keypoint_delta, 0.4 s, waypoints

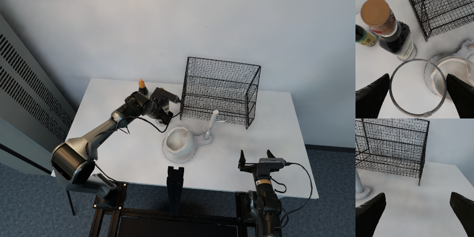R 334 790 306, 8 30 95, 99 -13 -4, 100. L -65 734 461, 20 90 38, 85 3 -52, 88. Camera 939, 1 86 51, 100 -2 0

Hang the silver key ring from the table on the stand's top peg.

R500500500 L630424516516489476566487517
